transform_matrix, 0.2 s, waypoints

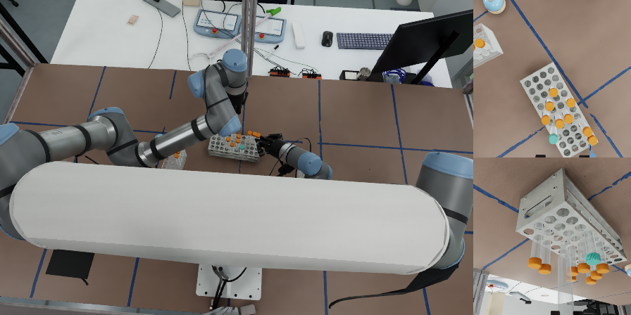R 478 -83 216, 58 59 -56, -70 71 2, 15. L 521 25 332, -1 1 -100, 81 -58 -1, 36. Camera -151 -27 1394, 42 3 -91, 7 -100 0
right matrix: -0.408 -0.703 0.583 0.478 -0.384 0.711 0.589 -0.083 -0.828 0.016 -0.560 0.216; gripper: 0.015
left matrix: 0.581 0.814 -0.007 0.521 0.814 -0.581 0.005 0.025 0.000 -0.009 -1.000 0.332; gripper: 0.036

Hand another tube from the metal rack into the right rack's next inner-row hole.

right matrix: -0.462 -0.585 0.666 0.434 -0.317 0.811 0.492 -0.188 -0.828 0.017 -0.560 0.176; gripper: 0.000
left matrix: 0.587 0.809 -0.005 0.521 0.809 -0.587 0.005 0.026 0.001 -0.007 -1.000 0.331; gripper: 0.035
